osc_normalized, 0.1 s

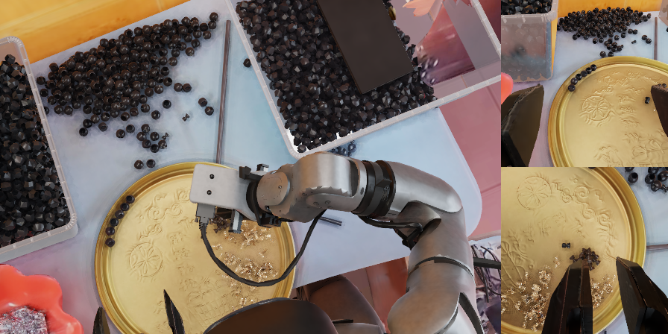R 245 -8 110, 27 46 -85, 86 -51 -1, 20. L 156 148 137, 94 -11 -32, -12 -99 0, 80. Camera 100 8 1027, 19 -8 -98, -38 -93 0

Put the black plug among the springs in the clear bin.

[-0.017, 0.040, -0.069, -0.055, 0.020, 0.001, 0.51, 0.000, 0.000, 0.000, 0.000, 0.000, 0.000, -1.00]
